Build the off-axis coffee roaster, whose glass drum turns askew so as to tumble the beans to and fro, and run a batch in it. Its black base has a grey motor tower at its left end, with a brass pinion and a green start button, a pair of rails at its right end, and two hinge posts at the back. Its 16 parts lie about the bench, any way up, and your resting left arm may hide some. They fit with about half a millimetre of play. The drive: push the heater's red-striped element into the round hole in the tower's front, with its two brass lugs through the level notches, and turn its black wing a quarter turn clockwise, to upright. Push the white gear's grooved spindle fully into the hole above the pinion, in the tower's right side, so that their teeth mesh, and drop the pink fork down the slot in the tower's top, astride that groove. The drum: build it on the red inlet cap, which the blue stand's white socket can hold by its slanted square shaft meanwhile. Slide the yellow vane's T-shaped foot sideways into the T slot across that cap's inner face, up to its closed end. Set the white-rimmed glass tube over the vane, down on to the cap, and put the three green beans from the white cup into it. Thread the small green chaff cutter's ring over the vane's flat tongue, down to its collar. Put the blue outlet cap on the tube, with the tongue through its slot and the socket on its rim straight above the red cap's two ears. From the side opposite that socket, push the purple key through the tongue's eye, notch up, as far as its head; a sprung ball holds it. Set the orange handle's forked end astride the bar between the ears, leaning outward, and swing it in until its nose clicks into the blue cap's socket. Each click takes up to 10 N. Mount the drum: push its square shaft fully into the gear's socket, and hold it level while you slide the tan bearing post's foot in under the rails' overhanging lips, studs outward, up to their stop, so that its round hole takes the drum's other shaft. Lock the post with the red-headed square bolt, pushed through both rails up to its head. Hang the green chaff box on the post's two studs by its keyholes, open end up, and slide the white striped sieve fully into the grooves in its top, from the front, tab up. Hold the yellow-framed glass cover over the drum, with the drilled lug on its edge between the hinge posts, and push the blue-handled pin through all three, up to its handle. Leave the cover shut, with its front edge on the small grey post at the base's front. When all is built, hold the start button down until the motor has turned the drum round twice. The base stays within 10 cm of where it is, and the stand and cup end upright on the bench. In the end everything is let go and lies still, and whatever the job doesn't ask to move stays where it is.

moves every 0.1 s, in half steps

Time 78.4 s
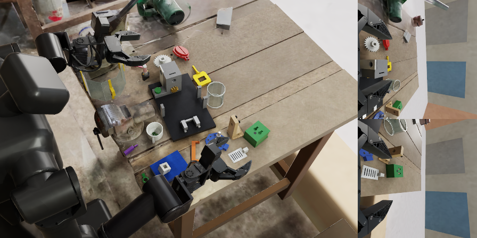C557 R555778402576526560561501421103e434774319 L475748489588528537538501408104e361774439

L503510505505510513460
L506518512508520525460
L508510525514522527460
L509508527515522526468
L510510524514522527482
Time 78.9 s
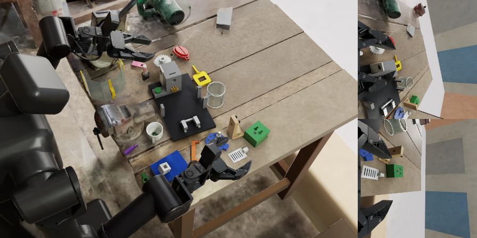C557 R555778402576526560561501421103e434774319 L476754490586544525522513403058e363768456

L509514522514522529490
L510512524514522529500e496418612
L507514523513524529500e493408606
L504510534514522529500
L507514528514522529500
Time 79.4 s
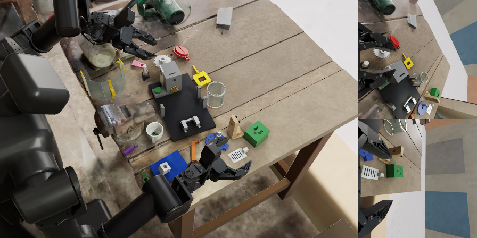C557 R555778402576526560561501421103e434774319 L478760494575566511492525403049e363747483

L508514525514522529500
L506512526514522529500
L508510529514522529500e519390555
L509510531514522529500e528398542
L508504534516522528500
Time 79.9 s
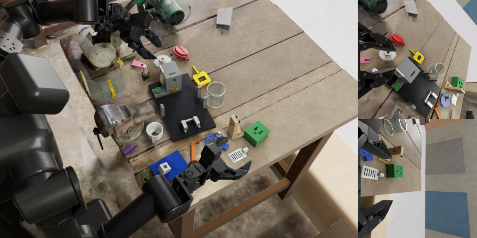C557 R555778402576526560561501421103e434774319 L479767498555583503464528411049e368724496

L510504529515522526500
L512506523514522527500
L514508522514522527500
L514508520514524527500
L513510521512524528500
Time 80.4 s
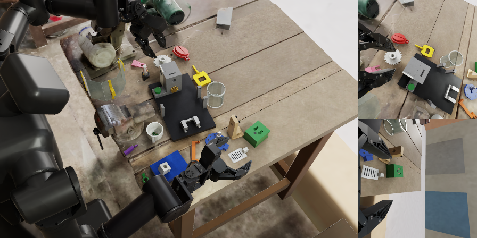C557 R555778402576526560561501421103e434774319 L481772503532595503439523424049e380712498

L513512521512524528500
L514512520512522528500
L514514518512522528500
L514514518512524528500
L512516519512524528500
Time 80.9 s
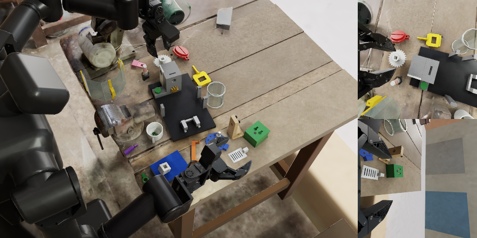C557 R555778402576526560561501421103e434774319 L482777508508599508420511441049e394706496

L512518519512522528500
L509520513510516520500
L507518510505510511500
L502516508504506507500
L501514506503504505500
